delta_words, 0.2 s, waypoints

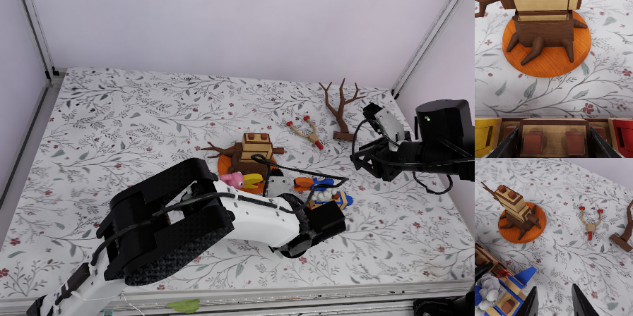R 349 505 459, -45 70 56, 76 -3 65, 35. L 167 654 383, -6 71 70, 100 1 8, 63. Camera 699, 12 77 63, 99 -15 0

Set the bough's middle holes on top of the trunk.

R right 0 tipaway 0 open 1 L left 14 up 42 near 21 tipaway 0 close 13
